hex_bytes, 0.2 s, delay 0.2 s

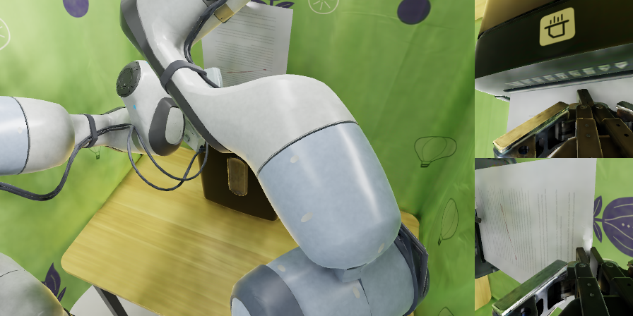R 0 297 719, 29 64 71, 24 -77 60, 9. L 3 578 732, 59 61 53, -67 0 74, 0. Camera 1001, 0 72 69, 100 0 0

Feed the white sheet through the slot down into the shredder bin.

7FD7FF805800800800FFF800800800800800800FF5
